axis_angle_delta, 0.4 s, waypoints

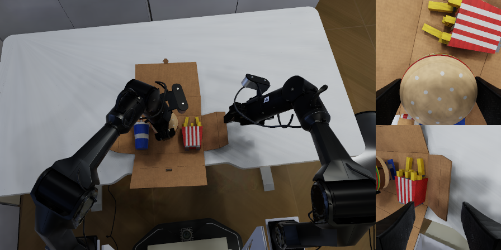R 321 -172 107, 9 52 -85, 2 -85 -52, 54. L 338 32 79, 6 -16 -99, -97 -24 -2, 82. Camera 31 -22 854, 36 -2 -93, -7 -100 -1

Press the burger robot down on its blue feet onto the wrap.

right position: 0.0 0.0 -0.1; rotation: 0.93 0.10 0.34 0.4; gripper: 5.4
left position: -0.1 0.1 -2.9; rotation: 0.75 0.64 0.19 2.8; gripper: 4.1
